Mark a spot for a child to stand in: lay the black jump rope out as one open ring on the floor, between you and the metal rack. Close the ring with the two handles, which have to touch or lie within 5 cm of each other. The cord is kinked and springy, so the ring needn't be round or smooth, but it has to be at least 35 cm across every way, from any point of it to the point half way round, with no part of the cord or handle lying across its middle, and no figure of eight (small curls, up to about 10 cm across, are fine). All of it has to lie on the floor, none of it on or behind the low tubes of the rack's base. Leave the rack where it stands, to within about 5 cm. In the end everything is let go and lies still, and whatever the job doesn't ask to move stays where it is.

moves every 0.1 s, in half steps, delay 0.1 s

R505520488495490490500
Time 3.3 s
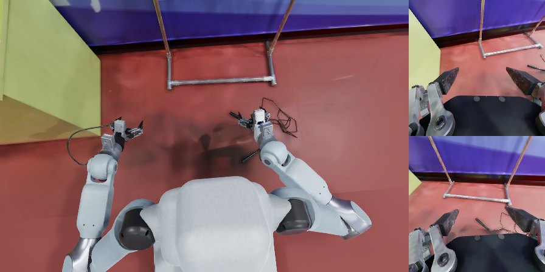C579 R552769335482560578597498524102e631724212 L417769324515560579598498482101e397722173

R510538475490480479500
R515550469486476473494e554420553
R513550467486474475494e553414565
R515546471488472475493
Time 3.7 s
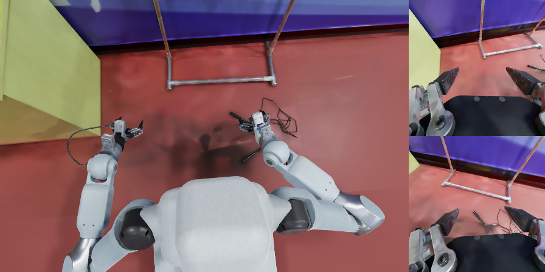C579 R553775330480567572593489535101e637717217 L417769324515560579598498482101e397722173

R515548471486472477500
R515550471486472477494e522444548
R517548471488472477500e518446548
R517548469488472479495
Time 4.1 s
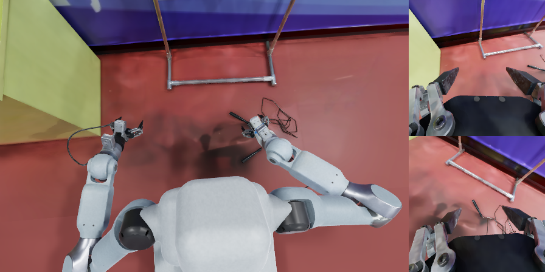C579 R555785324479576561581479555093e643704226 L417769324515560579598498482101e397722173

R515548469488472481500
R517548471487470483495
R517548471487470483500e504478526
R519548472487470483494e504482526
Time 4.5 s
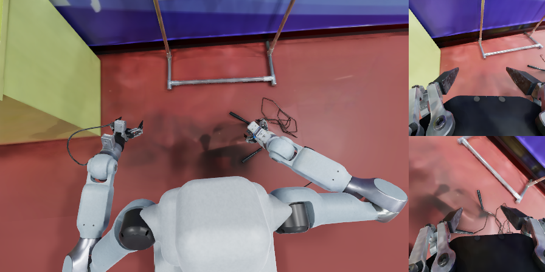C579 R557794318477584549563474573088e644698231 L417769324515560579598498482101e397722173

R517546471487468485500
R518546474489468487495
R520548474489468487500
R519548472489468487495
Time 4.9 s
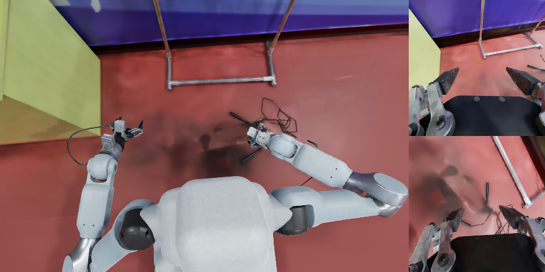C579 R561805311476591535537475589081e645697236 L417769324515560579598498482101e397722173

R515548471489468491500
R513548471489466493495
R515548471489466491500
R515546471489468493495
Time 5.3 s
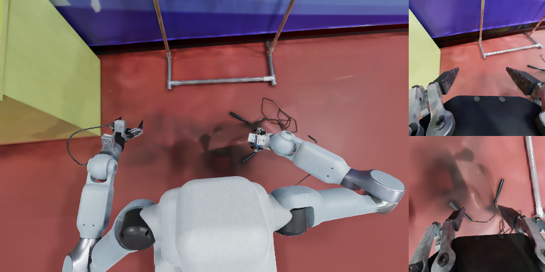C579 R564814304476595521512481597076e644699238 L417769324515560579598498482101e397722173

R513546471488466495500
R516548473488466497494
R514548473488466499500
R516548473488466499494
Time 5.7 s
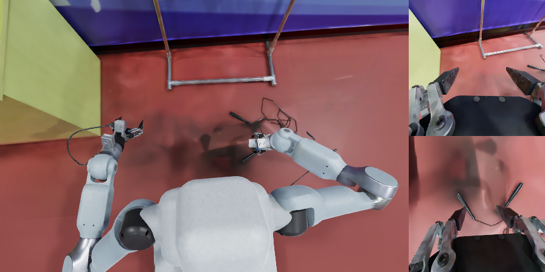C579 R566823298475597507486489598070e642703241 L417769324515560579598498482101e397722173

R517548471490466499500
R514544473490468499495
R514538477492474501500
R509530485494480501500
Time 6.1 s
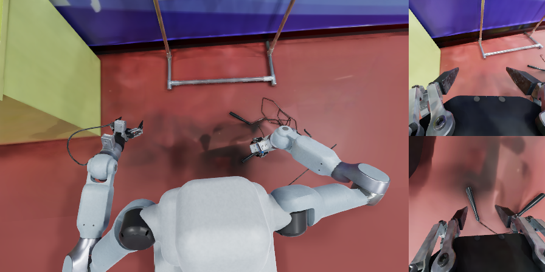C579 R568831292475597495464496593065e640707244 L417769324515560579598498482101e397722173

R509518491496490500500
R503514492496490502500
R505516490496488502500
R507516491496490502500
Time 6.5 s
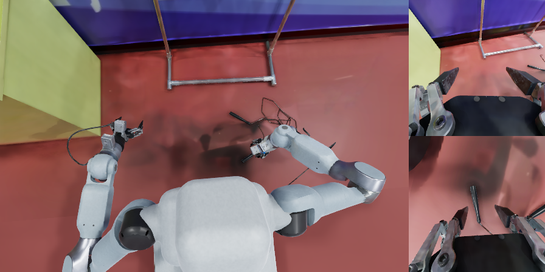C579 R569836290474596488453498588063e639710245 L417769324515560579598498482101e397722173

R505514490498492502500
R505514492498490500500
R503514490496490500500
R503512492496492502500
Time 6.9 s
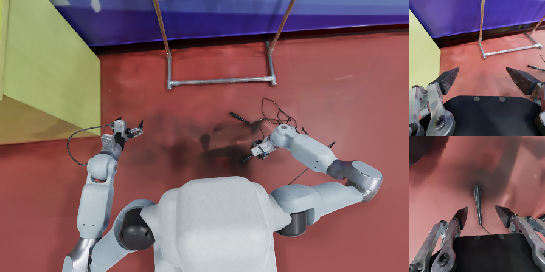C579 R570838288475595485447500585063e638711246 L417769324515560579598498482101e397722173

R504508496
R502504500
R500500500
hold
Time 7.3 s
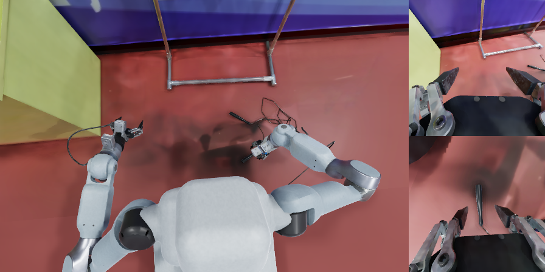C579 R571840287474595483445500583063e637713247 L417769324515560579598498482101e397722173

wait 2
R517522508509498489491
R533542517514498479491
R514530505507500487494
R502530500503500494490
R506538503504500496491
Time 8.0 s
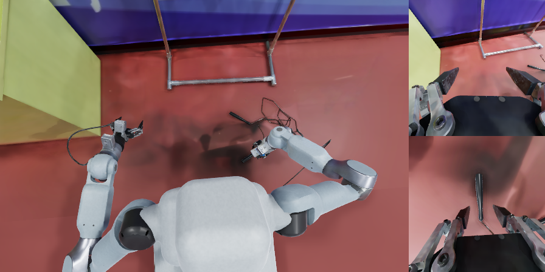C579 R575845290484598489444500583054e636715247 L417769324515560579598498482101e397722173

R504540498502500498493
R506534497
R504520500500502498500
R502516498500502498494
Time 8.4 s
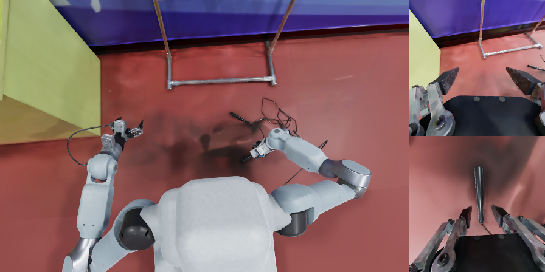C579 R576852291486598490444500583046e634719248 L417769324515560579598498482101e397722173

R500516498500500500494
R500518498500500500495
R502516498
R500516498
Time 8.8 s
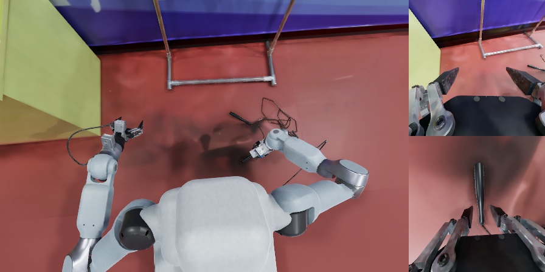C579 R576855291486599491444500583041e633720248 L417769324515560579598498482101e397722173

R500518498
R498514498
R498506498500500500460
R500502498500500500460
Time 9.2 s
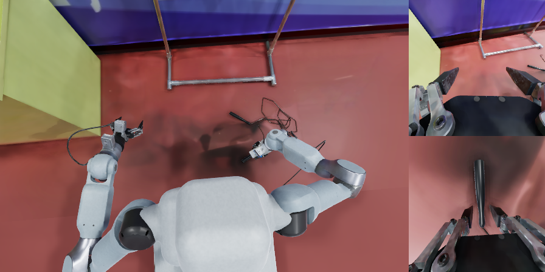C579 R576857291486599491444500583034e632722249 L417769324515560579598498482101e397722173

R500502498500500500472
R500502498500500500486
R500502498500500500486
R500500498500500500486
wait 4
R464472495498502500490
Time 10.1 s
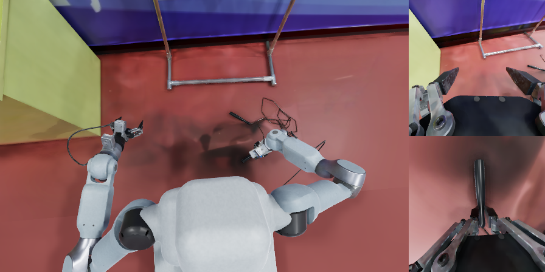C579 R576857291486599491444500583015e632722249 L417769324515560579598498482101e397722173

R431444490498504500490
R410450494500504504490
R416470499502506504490
R424484497
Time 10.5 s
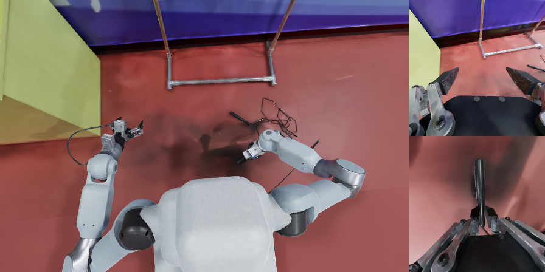C579 R566851288487599490446502584015e632722249 L417769324515560579598498482101e397722173

R422490493500504502490
R422494493502506500490
R424496493502508502490
R422498491500506502490
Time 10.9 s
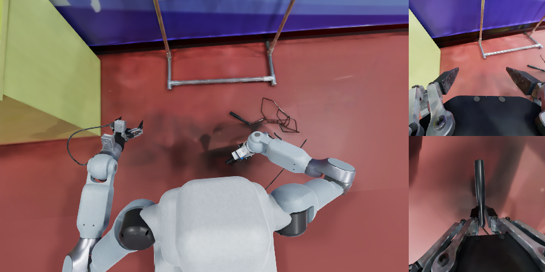C579 R550849287486599491451501587015e626729251 L417769324515560579598498482101e397722173

R424500491500506500490
R422498491502506502490
R424498493502506502490
R424500491500506502490
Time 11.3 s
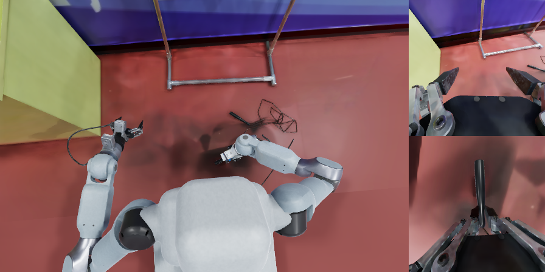C579 R537849285485599492455500589015e620735253 L417769324515560579598498482101e397722173

R424502491500506502490e450546494
R436510496e449546487
R442516493498504500490
R456516496
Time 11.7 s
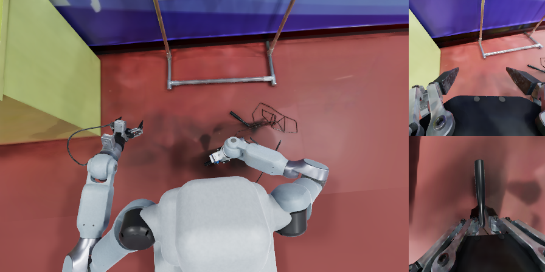C579 R520851282484598493459500591015e610744252 L417769324515560579598498482101e397722173

R466512501500504500490
R482506502e479518484
R486510503e480520478
R484514499
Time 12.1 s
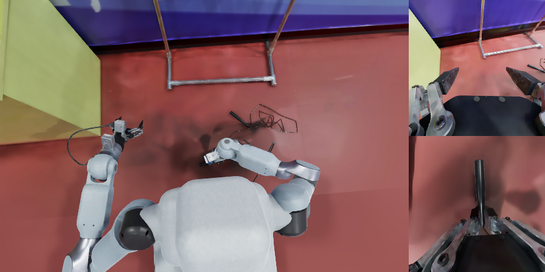C579 R515853282484599493460500592015e604748251 L417769324515560579598498482101e397722173

R486512501
R490510505
R490510505e480516480
R488510503e478518476
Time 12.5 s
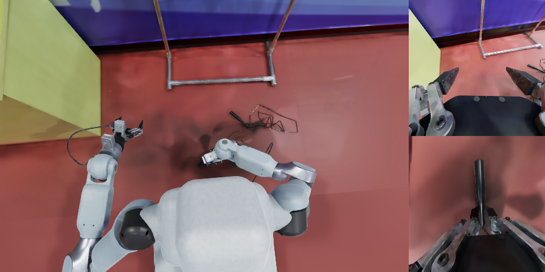C579 R512855281484598493461500592015e601751250 L417769324515560579598498482101e397722173

R486510499
R492506503
R497502506
R499500506e493506489
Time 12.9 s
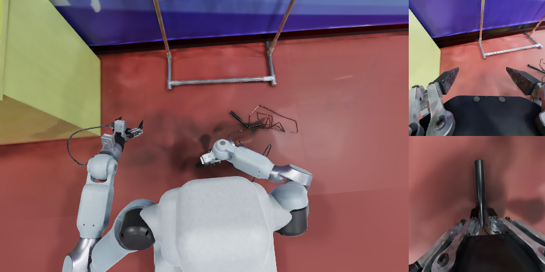C579 R510857280484598493460501592015e597753246 L417769324515560579598498482101e397722173

R499500506e493506489
hold
R500498504
R502498504
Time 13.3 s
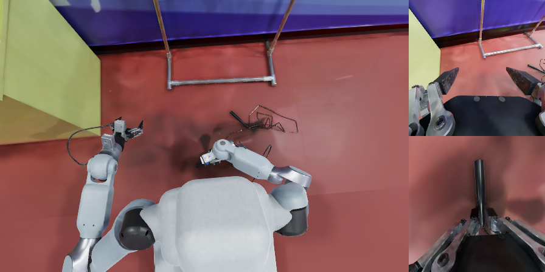C579 R510857281484598493460500592015e597754245 L417769324515560579598498482101e397722173

hold
hold
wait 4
R498500500500500500522
R500500500500500500522
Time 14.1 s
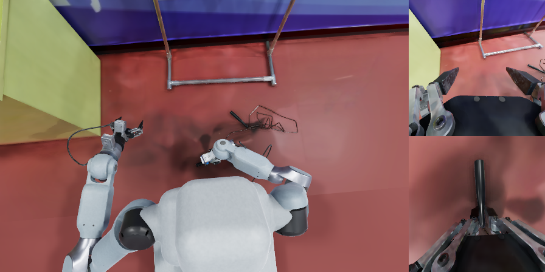C579 R510857281484598493461500592016e597754245 L417769324515560579598498482101e397722173

R500500500500500500519
R500500500500500500506
hold
hold
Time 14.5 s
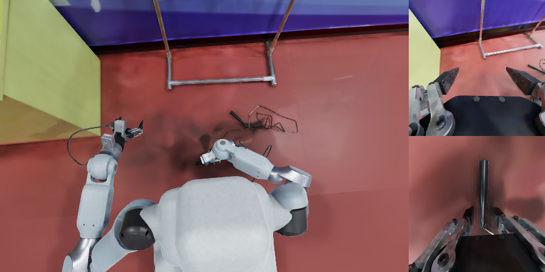C579 R510857281484598493461500592035e597754245 L417769324515560579598498482101e397722173

hold
hold
R502470502500496500500 L515512493498504504500
R506440503502492500500 L529524485493508507500
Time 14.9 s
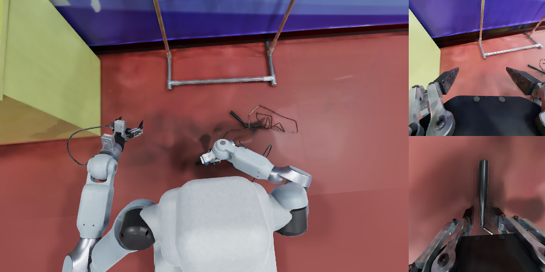C579 R510857281484598493461500592035e597754245 L417769324515560579598498482101e397722173

R505430510504490500500 L538528481493508507500e461458511
R507450509504484502500e520488504 L546534478491510507494e450446520
R513466511504480502500e516490501 L557544471487514511494
R517476510504482500500 L557544471489514509500
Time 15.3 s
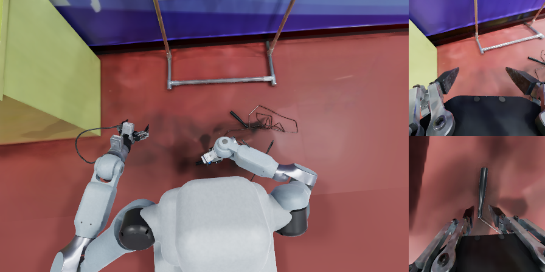C579 R512845282484598493451499587035e602751248 L425775320516565574597504476099e390715176

R519482518504478500500 L557540473491516509495e456462538
R518488522504474500500 L557542473489516509500e449456552
R522494522504476498500 L555542471489516509500
R522496524502476498500 L557542471489514509500
